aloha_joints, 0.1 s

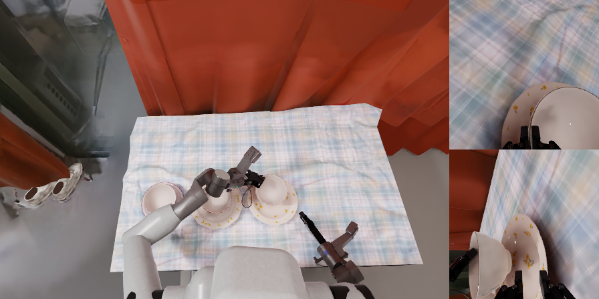R joints -58 13 24 -125 88 29 7, 282 -271 75, 86 34 -38, -27 -35 -90, 20. L joints -41 21 59 -94 -64 49 4, 437 -118 106, 27 -73 -62, -79 -54 29, 4. Camera 59 51 1141, 45 -1 -90, -2 -100 0
[-0.711, 0.365, 1.035, -1.647, -1.122, 0.860, 0.078, 0.05, -1.008, 0.222, 0.413, -2.182, 1.538, 0.499, 0.114, 0.28]

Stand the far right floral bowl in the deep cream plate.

[-0.688, 0.348, 1.056, -1.647, -1.107, 0.841, 0.095, 0.00, -1.008, 0.222, 0.413, -2.182, 1.538, 0.499, 0.114, 0.29]
